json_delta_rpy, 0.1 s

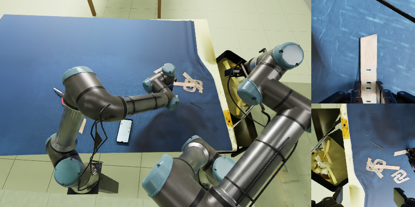R 375 -407 419, 46 1 -89, 0 100 2, 88. L 498 -111 12, -1 1 -100, 97 24 0, 29. Camera -120 -37 1059, 49 0 -87, -1 -100 0

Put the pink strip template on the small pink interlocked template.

{"left": {"position": {"x": -0.3, "y": 0.5, "z": 4.2}, "grip": 0.00}}
